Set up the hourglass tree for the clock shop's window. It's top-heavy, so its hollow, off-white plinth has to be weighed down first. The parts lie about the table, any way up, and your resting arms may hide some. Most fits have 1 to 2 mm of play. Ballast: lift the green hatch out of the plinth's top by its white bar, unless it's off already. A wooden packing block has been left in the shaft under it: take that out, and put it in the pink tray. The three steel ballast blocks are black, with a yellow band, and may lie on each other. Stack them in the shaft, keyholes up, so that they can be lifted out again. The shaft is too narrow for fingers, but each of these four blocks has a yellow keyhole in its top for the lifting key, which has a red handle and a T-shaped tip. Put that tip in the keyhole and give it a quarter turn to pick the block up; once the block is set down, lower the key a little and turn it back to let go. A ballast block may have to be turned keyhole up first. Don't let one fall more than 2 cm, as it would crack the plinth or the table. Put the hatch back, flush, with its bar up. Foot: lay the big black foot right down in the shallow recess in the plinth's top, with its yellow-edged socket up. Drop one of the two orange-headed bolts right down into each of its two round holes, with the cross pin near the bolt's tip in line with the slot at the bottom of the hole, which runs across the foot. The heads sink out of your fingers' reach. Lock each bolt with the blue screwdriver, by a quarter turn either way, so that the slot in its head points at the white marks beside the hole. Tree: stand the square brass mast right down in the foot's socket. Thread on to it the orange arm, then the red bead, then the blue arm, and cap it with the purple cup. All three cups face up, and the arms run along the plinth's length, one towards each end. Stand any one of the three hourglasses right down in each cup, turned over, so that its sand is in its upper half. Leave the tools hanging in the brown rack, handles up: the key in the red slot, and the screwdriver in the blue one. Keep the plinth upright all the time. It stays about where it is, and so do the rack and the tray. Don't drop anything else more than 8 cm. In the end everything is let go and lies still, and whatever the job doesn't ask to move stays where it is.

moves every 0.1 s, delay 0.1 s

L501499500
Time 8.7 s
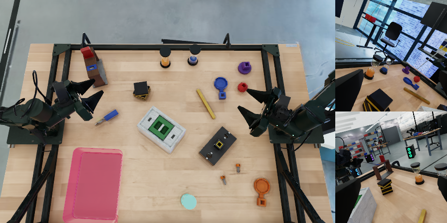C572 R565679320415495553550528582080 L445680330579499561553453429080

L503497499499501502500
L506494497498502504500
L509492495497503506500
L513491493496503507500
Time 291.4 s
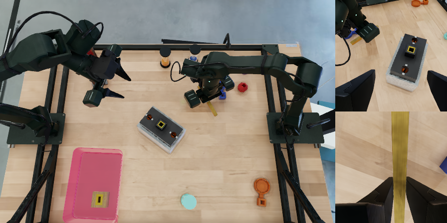C572 R543721333505599490589500546012 L473660317569569479471501404055

L506490472499506502500
L503494484499503501500
L501497494
hold
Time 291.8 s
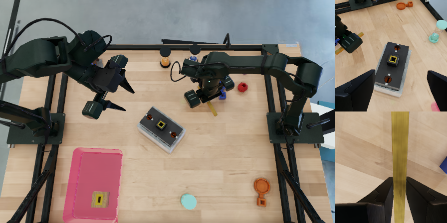C572 R543721333505599490589500546012 L476656308566570474465499406055

hold
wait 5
R497500499500499502490
R488499496498495508490
R477496492496489515490
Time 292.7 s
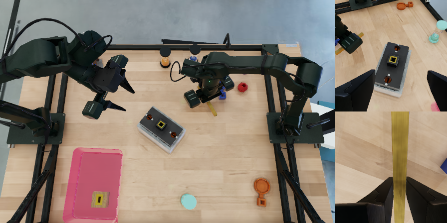C572 R542721332503599490588502547012 L476656308566570474465499406055

R466491488495482523490
R459485484495477530490
R455476481496473535490
R454467479499470539490
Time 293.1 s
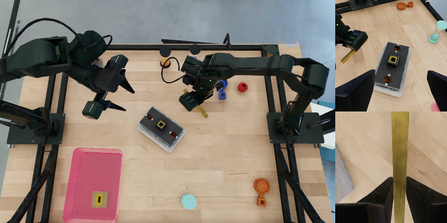C572 R528717327473594480567533566012 L476656308566570474465499406055

R458458477502468542490
R464453475505467543490
R473449474508468543490
R481450474510470541490
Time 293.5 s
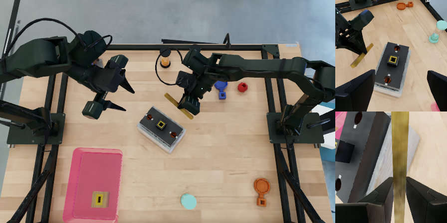C572 R514702319441572464515553583012 L476656308566570474465499406055

R490454476510474537490
R496461480509479531490
R500470485508484524490
R501482491505490515490
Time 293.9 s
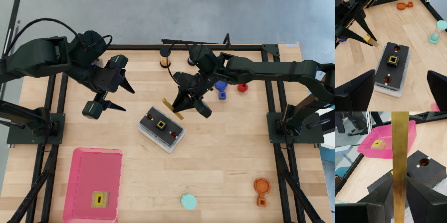C572 R509684310427542446458535584012 L476656308566570474465499406055

R501494496502496506490
hold
hold
hold
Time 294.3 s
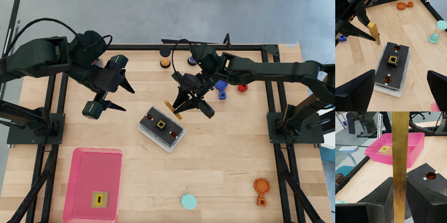C572 R509680307427535441447526581012 L476656308566570474465499406055

hold
R495497498500498503490
R486491492501491511490
R477485486502482520490
R476483482503478525490
R481487483503479524490
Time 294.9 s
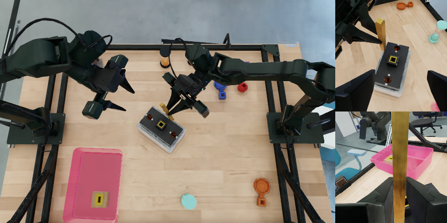C572 R503676304432523431432514572012 L476656308566570474465499406055

R489493489503486517490
R496498495501493507490
hold
hold
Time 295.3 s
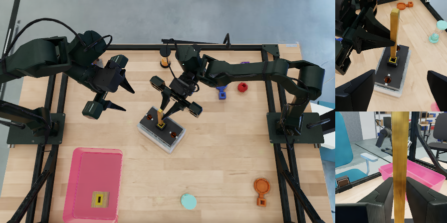C572 R499674300441512420419497559012 L476656308566570474465499406055

hold
hold
R499503501
R500506500
R500507500
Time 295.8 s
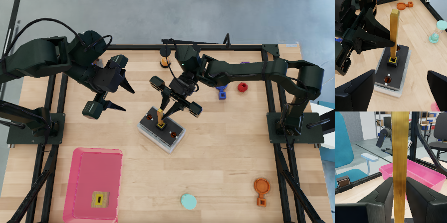C572 R499674300441512420419498559012 L476656308566570474465499406055

R500507500
R500505500
R500504500
R500503500
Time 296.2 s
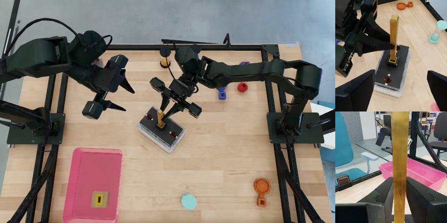C572 R499677300441512420419498559012 L476656308566570474465499406055

R500504500
R500503500
R500503500
R500503500
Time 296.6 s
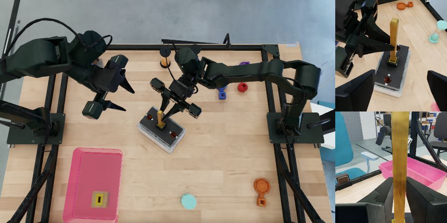C572 R499678300441512420419498559012 L476656308566570474465499406055

R500504500
R500506500
R500508500
R500509500
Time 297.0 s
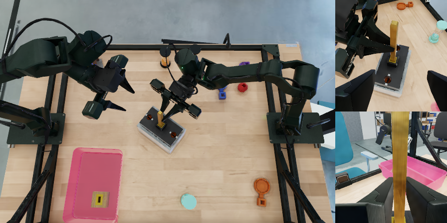C572 R499680300441512420419498559012 L476656308566570474465499406055

R500506500
R500505500
R500506500
R500506500
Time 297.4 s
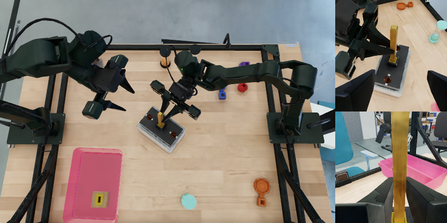C572 R499682300441512420419498559012 L476656308566570474465499406055

R500505500
R500505500
R500505500
R500505500
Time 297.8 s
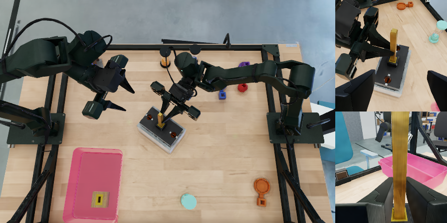C572 R499684300441512420419498559012 L476656308566570474465499406055

R500503500
R500502500
R500503500
R500503500
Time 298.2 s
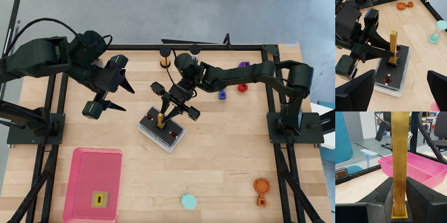C572 R499685300441512420419498559012 L476656308566570474465499406055

R500503500
R500503500
R500503499
R500502500
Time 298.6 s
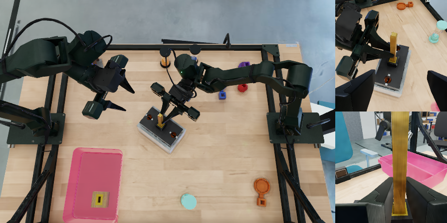C572 R499686300441512420419498559012 L476656308566570474465499406055

R500502500
R500502500
R500502500
R500502500
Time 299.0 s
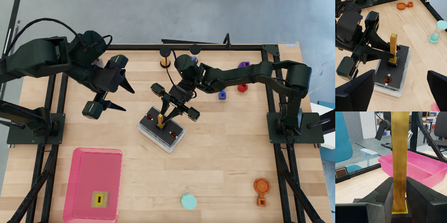C572 R499687300441512420419498559012 L476656308566570474465499406055

R501503500
R500502500
R500501500
hold
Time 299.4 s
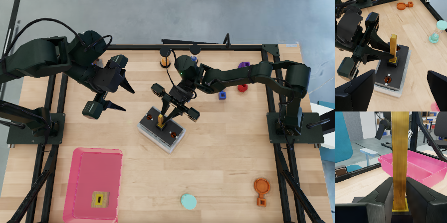C572 R499688300441512420419498559012 L476656308566570474465499406055

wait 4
R500501500501500500514
R500501500501500500512
R500499500500500500510
hold
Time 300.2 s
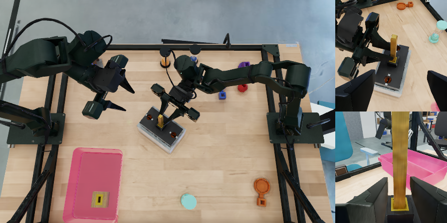C572 R499688300441513420419498559023 L476656308566570474465499406055

hold
hold
R503500504
R505499507
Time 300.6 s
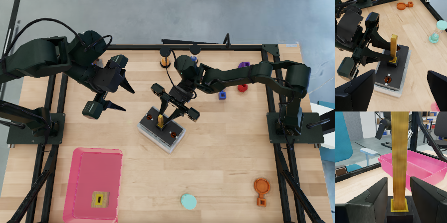C572 R499688300441512420419498559023 L476656308566570474465499406055

R504500506
R504500505
R505499506
R504499505
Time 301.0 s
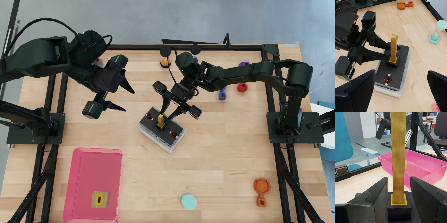C572 R500688302441512420419498559023 L476656308566570474465499406055

R504499505500500500532
R504499505500500500532
R504499506500500500520
R504500504
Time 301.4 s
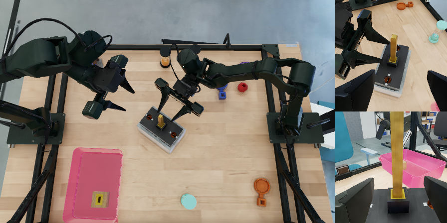C572 R502687305441512420419498559053 L476656308566570474465499406055

R504499504
R503498503
R503499503
R502499503
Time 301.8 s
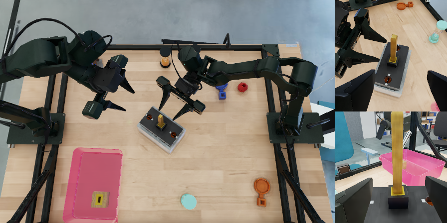C572 R504686306441512420419498559054 L476656308566570474465499406055

R502499503
R502499503
R502494503
R502489503
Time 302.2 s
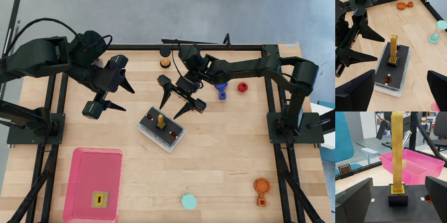C572 R504686307441512420419498559054 L476656308566570474465499406055

R502491501
R501497500
hold
hold
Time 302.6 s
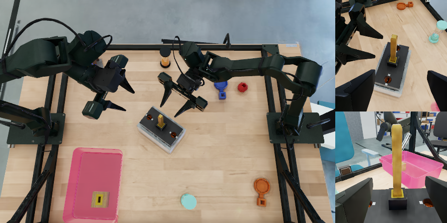C572 R505683308441512420419498559054 L476656308566570474465499406055

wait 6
R502501496501500500500
R505503487505500501500
R511506473511500502500
R519510463516499502500
R528515459520497501500
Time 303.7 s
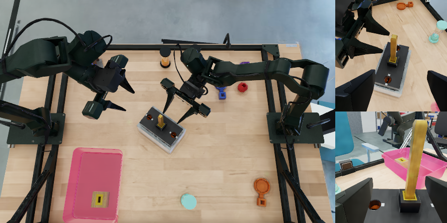C572 R508685301441519421419491558054 L476656308566570474465499406055

R536519459522495501500
R541522464523493502500
R540522472521492502500
R534518480518492501500
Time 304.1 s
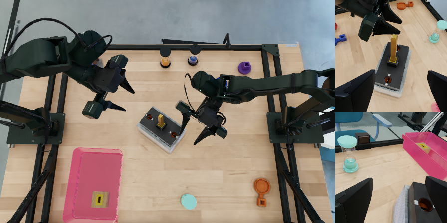C572 R523692285447541426415473545054 L476656308566570474465499406055

R522512488511494500500
R509505496505498500500
hold
hold
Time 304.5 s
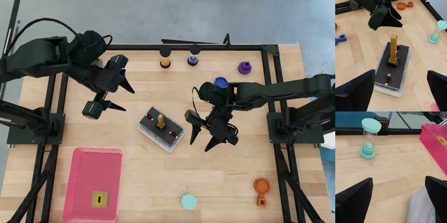C572 R531697282452551429413466535054 L476656308566570474465499406055

hold
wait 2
R503503495501498500500
R511510482504492498500
R524522466508484494500
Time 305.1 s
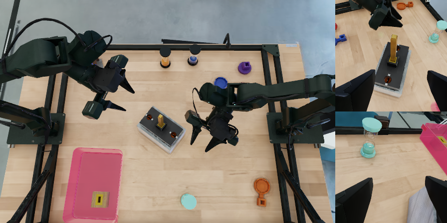C572 R532697280453552428412467533054 L476656308566570474465499406055

R539531454513476492500
R554536450517469491500
R567537453519464491500
R576534462520460492500
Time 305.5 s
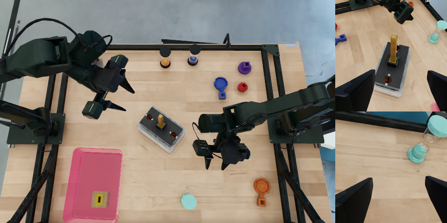C572 R550709263486569429404474494054 L476656308566570474465499406055

R579529474520458493500
R575523487518459494500
R564517497515463496500
R548510502511471497500
